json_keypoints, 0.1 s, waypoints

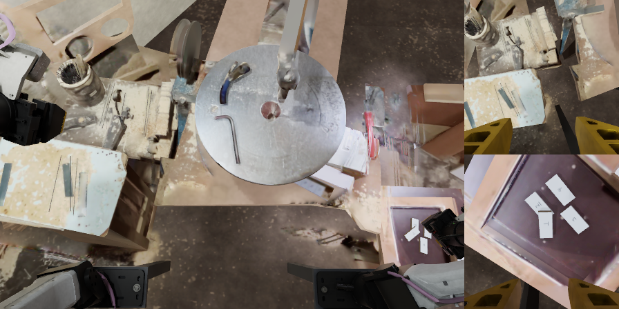R 122 -534 -246, 6 -8 -100, -81 -59 0, 35. L 288 310 135, 39 -13 -91, -31 -95 0, 48. Camera 81 7 627, 27 -1 -96, 1 -100 1
{"right": {"points": [115.4, -524.4, -126.9, 144.5, -518.0, -246.3, 99.9, -550.2, -246.3]}, "left": {"points": [241.0, 325.4, 244.5, 277.0, 277.8, 135.0, 298.3, 342.1, 135.0]}}

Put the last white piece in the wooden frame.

{"done": true}
